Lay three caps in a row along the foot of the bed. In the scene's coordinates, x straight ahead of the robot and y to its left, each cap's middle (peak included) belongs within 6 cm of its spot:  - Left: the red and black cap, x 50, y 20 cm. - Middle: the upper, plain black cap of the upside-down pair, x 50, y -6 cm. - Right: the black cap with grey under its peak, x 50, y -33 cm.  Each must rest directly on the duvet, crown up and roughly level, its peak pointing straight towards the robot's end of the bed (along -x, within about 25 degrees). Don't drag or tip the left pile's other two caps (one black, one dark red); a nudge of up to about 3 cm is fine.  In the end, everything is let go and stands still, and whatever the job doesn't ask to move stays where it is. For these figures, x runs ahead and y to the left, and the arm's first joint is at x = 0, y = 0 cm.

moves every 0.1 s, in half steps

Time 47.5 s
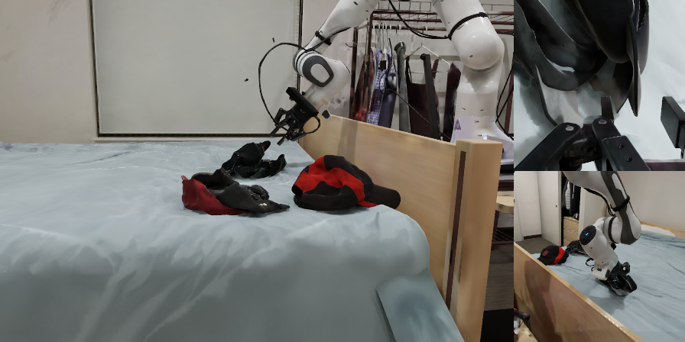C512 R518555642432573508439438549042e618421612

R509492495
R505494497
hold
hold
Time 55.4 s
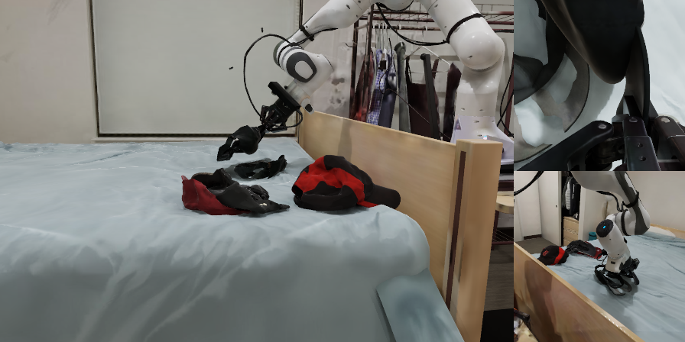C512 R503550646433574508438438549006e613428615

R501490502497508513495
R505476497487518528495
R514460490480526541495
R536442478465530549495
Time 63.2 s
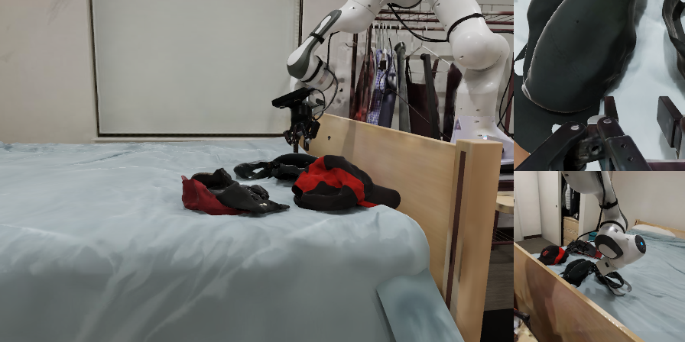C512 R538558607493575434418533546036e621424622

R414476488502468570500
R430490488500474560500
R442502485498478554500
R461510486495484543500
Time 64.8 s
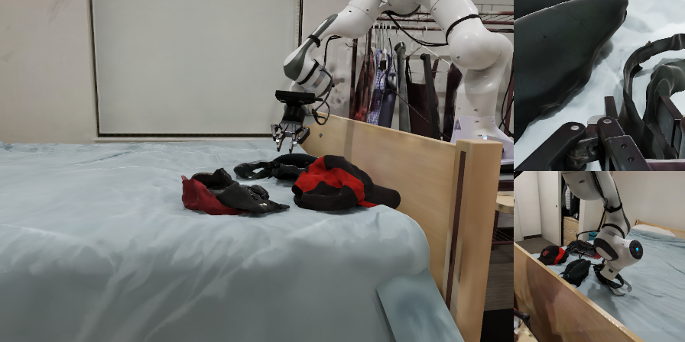C512 R525558604475568431404493528036e621429628

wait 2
R498512486496498501500
R495522472490498501500
R489536458486496502500
R484546448484496502500
R483544451488498503500
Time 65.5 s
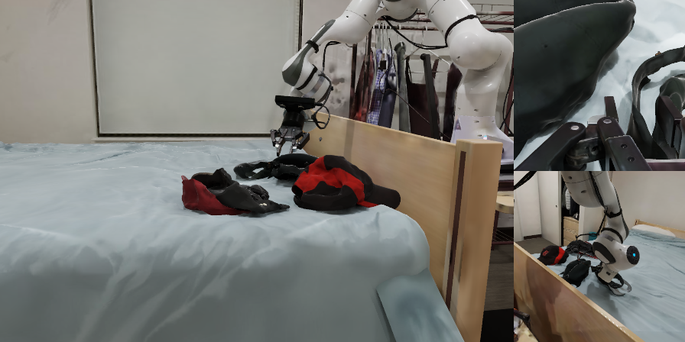C512 R524562598475564427404494527036e619433629

R480540458492498502500
R484530471
R485520481
R487514489502500499493
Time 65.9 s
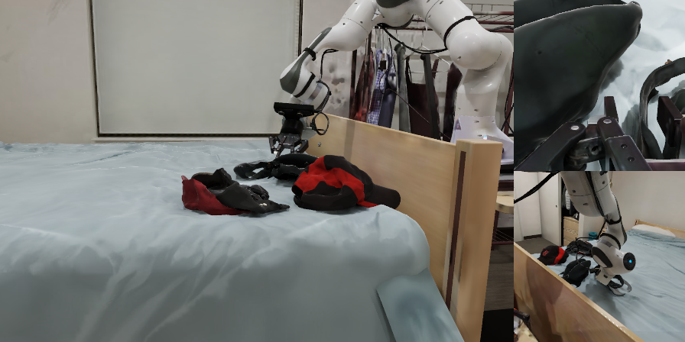C512 R523566594475561424404494527035e616437631

R490510492504500499493
R493508496504500499466
R496506499504500499471
R496504499504500499475
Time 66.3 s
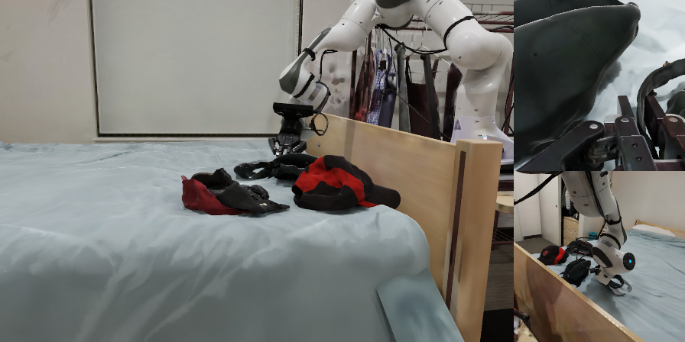C512 R522566593475561425404494527013e616438631

R498502501504500499485
R500502500504500499491
R499498502503500497491
R499490504503500497491
R498480509
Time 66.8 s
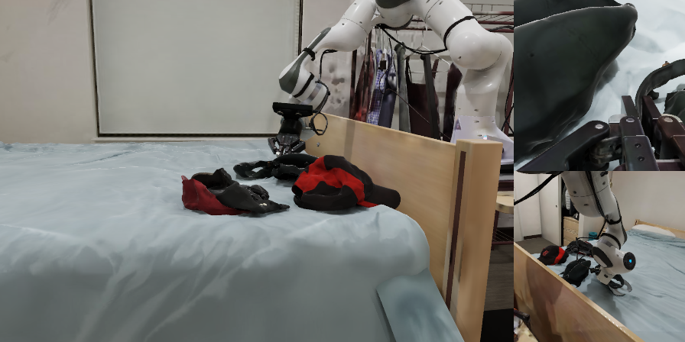C512 R522566594475561425404493527010e616438631

R498464509
R501448510
R504440507
R509436504
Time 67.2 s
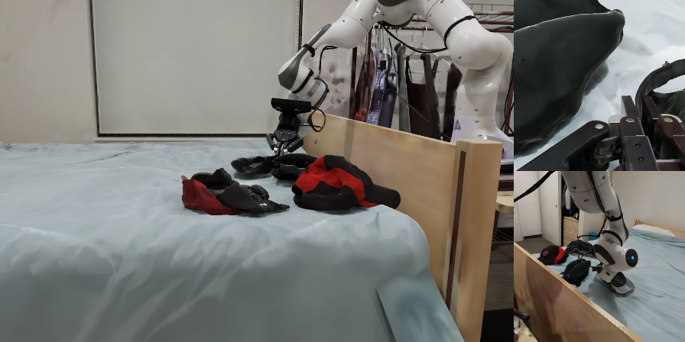C512 R520563595474561426404492527010e617436630

R512446499
R517460495498498494491
R521474494498498494491
R523482494498498494491
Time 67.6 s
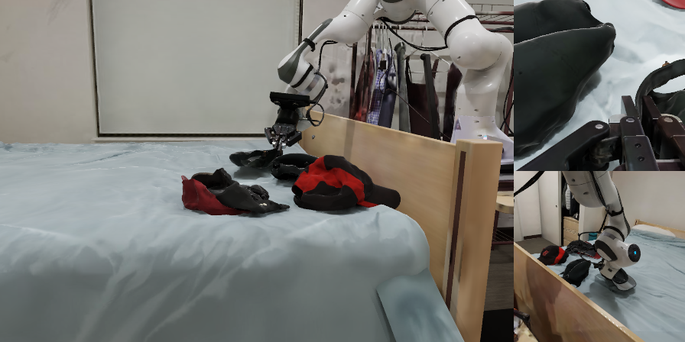C512 R518558596473561426404491527010e618433629

R525484493498500494491
R523484494498500494491
R523484494498498494491
R520484497500498494491
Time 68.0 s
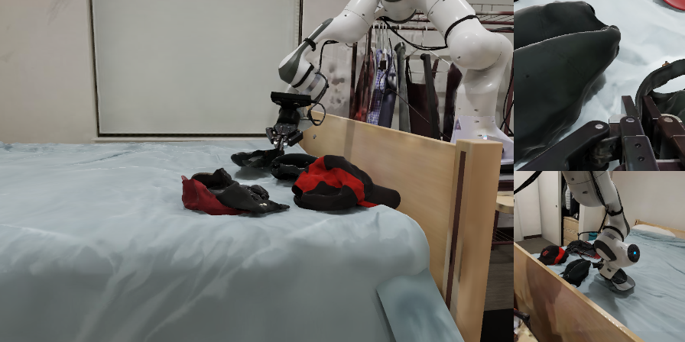C512 R520557595474561425404492527010e618433629

R514486498
R511492501
R507500502
R503506503
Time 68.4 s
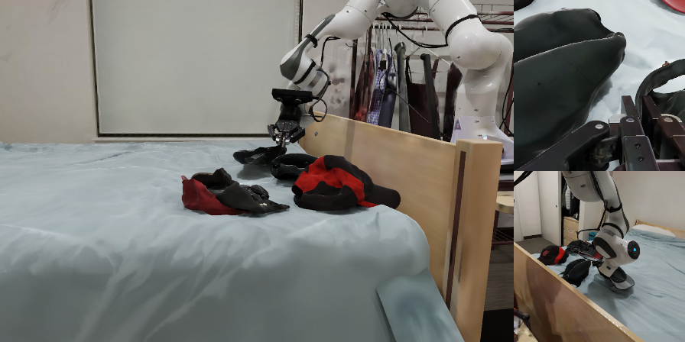C512 R521555595475562425404494527010e619430628

R501508502
R498508501
R496506499
R495506497
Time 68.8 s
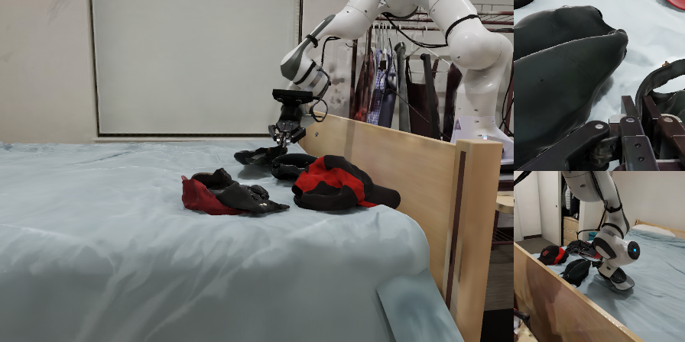C512 R522556596475562425404494527010e619430627

R495504497
R496504499
R494504502
R495502503
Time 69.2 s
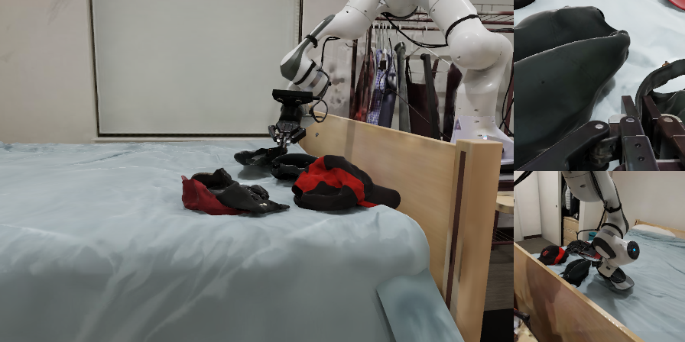C512 R522556595476562425404495527010e619430627

R495502503
R495502503
R494502502
R496504501
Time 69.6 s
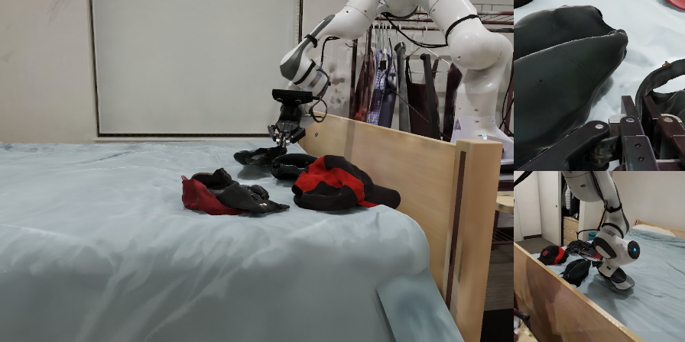C512 R522556595476562426404494527010e619430627

R498504499
R498504499
hold
hold
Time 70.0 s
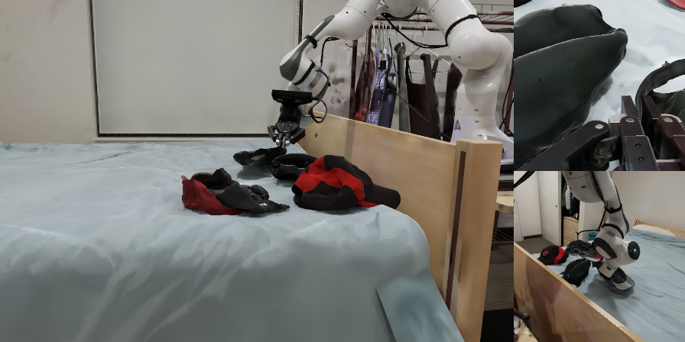C512 R521556595476562425404494527010e619431627

hold
hold
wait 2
R500488500497504490491
R501476502495508483491
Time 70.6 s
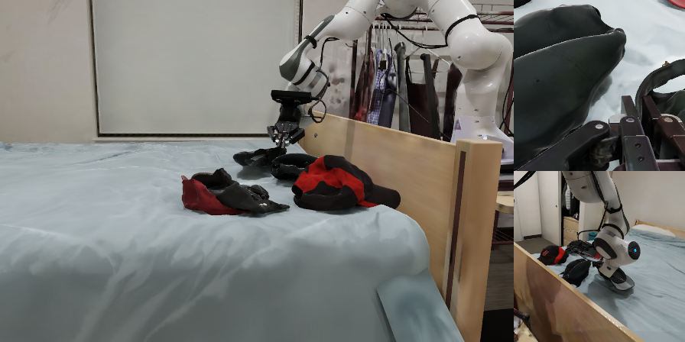C512 R521556595476562425404496528010e619431627

R498454509488518464491
R496432516483524451491
R492416531478532440491
R486406541474538434491
